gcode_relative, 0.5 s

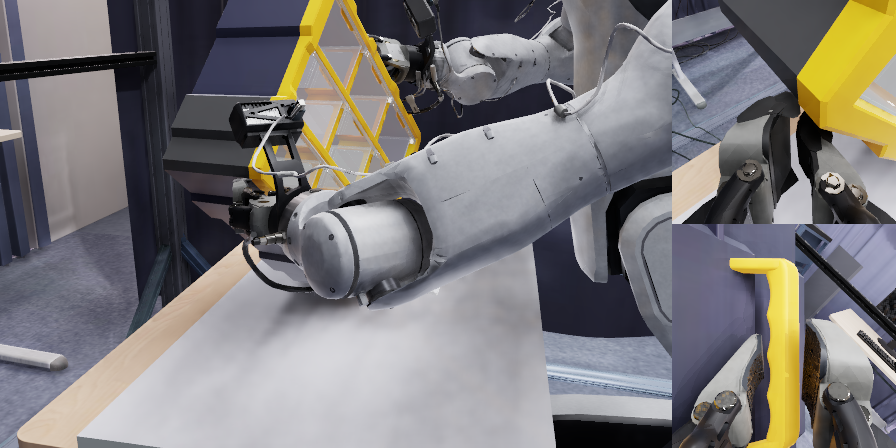R 416 -27 380, 77 62 15, 42 -67 61, 22. L 442 327 227, 72 -70 -5, -70 -72 0, 0. Camera 162 1036 429, 23 -93 -29, -97 -24 0

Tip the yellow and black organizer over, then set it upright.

T1 G91 G1 X-19.2 Y-117.1 Z-53.9 A11.0 B12.4 C-8.4 S0.0
T2 G91 G1 X-8.2 Y-99.7 Z80.8 A-1.1 B-0.6 C-9.7 S0.0
